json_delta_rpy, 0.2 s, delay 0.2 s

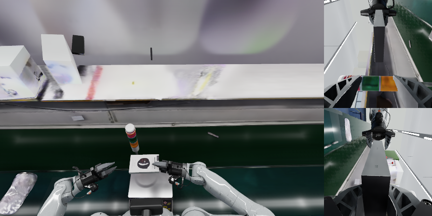R 290 -20 386, 20 98 0, 0 0 100, 22. L 284 206 389, 48 -88 0, 0 0 -100, 47. Camera -56 -52 1235, 67 -2 -74, -2 -100 1

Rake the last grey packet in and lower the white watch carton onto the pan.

{"right": {"position": {"x": 6.3, "y": -4.1, "z": 0.5}, "rotation": {"roll": 0.1, "pitch": -0.3, "yaw": -0.7}, "grip": 0.00}, "left": {"grip": 0.62}}
